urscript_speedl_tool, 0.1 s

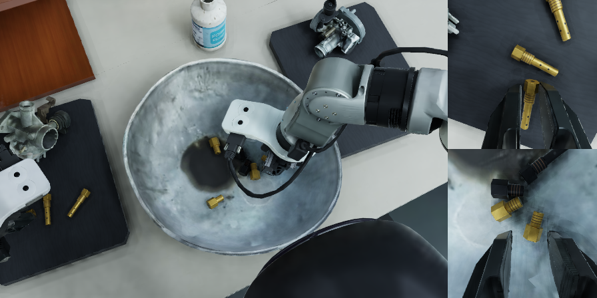R 72 663 243, -19 98 5, 36 2 93, 28. L -266 647 163, 19 94 29, 58 13 -80, 12. Camera 690, 0 93 37, 100 0 0

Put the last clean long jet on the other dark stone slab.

speedl(in_tool([0.012, 0.001, 0.000, -0.04, 0.05, -0.01]), a=5) # right
rq_move(165) # right
speedl(in_tool([-0.007, -0.002, 0.020, 0.02, 0.00, -0.07]), a=5) # left
rq_move(255) # left
